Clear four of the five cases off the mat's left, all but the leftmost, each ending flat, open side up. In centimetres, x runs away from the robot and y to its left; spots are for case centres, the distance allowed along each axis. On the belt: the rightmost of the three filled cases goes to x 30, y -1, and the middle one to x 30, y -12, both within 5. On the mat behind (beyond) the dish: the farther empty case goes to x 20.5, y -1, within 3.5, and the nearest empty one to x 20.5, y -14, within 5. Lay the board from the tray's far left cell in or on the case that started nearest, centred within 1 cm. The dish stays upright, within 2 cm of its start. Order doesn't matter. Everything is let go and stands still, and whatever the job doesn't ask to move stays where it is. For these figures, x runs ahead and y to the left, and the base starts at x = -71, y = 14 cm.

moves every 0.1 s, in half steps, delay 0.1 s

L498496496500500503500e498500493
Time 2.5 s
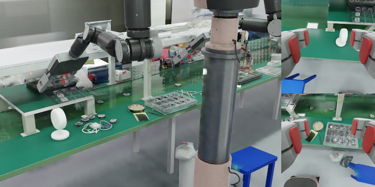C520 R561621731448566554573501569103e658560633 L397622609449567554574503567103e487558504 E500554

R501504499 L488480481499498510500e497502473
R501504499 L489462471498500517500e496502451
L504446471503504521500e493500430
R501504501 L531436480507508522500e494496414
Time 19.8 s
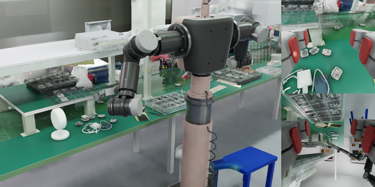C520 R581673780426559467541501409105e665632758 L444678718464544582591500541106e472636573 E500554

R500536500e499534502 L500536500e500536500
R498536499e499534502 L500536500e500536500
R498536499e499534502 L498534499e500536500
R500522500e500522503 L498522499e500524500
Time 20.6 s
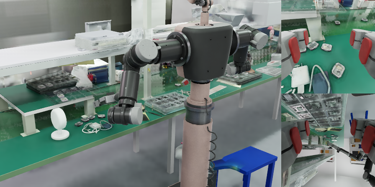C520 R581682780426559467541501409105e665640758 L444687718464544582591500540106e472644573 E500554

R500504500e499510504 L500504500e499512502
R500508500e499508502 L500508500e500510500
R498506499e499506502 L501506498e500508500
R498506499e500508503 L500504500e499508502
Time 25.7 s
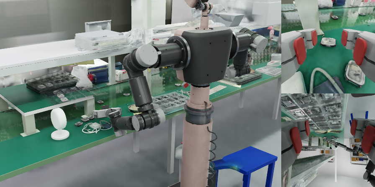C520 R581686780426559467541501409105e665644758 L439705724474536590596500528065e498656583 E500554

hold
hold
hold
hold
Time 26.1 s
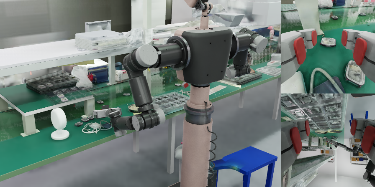C520 R581686780426559467541501409105e665644758 L439705724474536590596500528065e498656583 E500554

hold
hold
hold
hold
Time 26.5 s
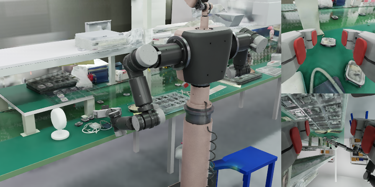C520 R581686780426559467541501409105e665644758 L439705724474536590596500528067e498656583 E500554

hold
hold
hold
hold
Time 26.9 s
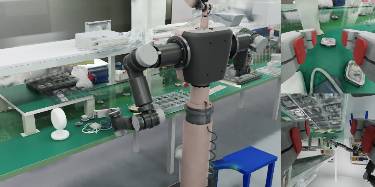C520 R581686780426559467541501409105e665644758 L439705724474536590596500528067e498656583 E500554

hold
hold
hold
hold
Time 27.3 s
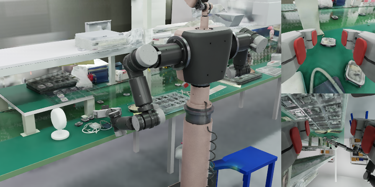C520 R581686780426559467541501409105e665644758 L439705724474536590596500528068e498656583 E500554

hold
hold
hold
hold
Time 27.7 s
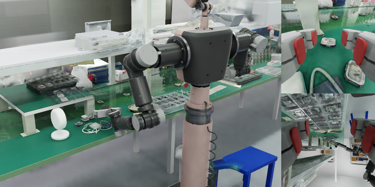C520 R581686780426559467541501409105e665644758 L439705724474536590596500528068e498656583 E500554

hold
hold
hold
hold
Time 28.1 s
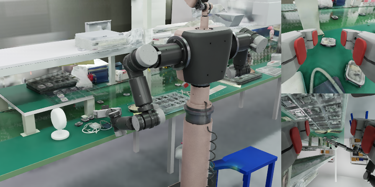C520 R581686780426559467541501409105e665644758 L439705724474536590596500528067e498656583 E500554

hold
hold
hold
hold
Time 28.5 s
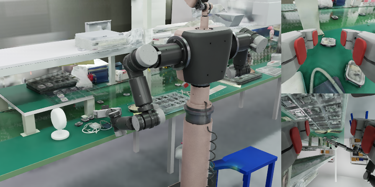C520 R581686780426559467541501409105e665644758 L439705724474536590596500528066e498656583 E500554

hold
hold
hold
hold
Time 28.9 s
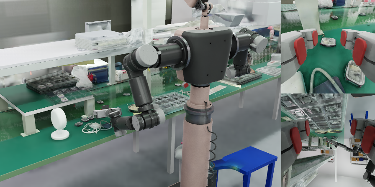C520 R581686780426559467541501409105e665644758 L439705724474536590596500528066e498656583 E500554

hold
hold
hold
hold
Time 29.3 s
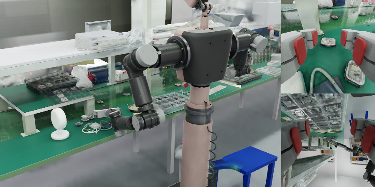C520 R581686780426559467541501409105e665644758 L439705724474536590596500528066e498656583 E500554

hold
hold
hold
hold
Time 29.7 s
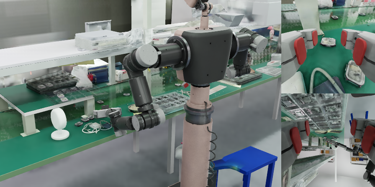C520 R581686780426559467541501409105e665644758 L439705724474536590596500528063e498656583 E500554

hold
hold
hold
hold
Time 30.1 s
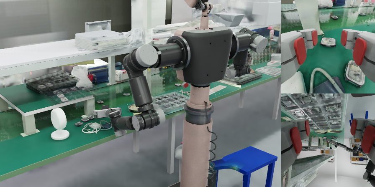C520 R581686780426559467541501409105e665644758 L439705724474536590596500528063e498656583 E500554

hold
hold
hold
hold
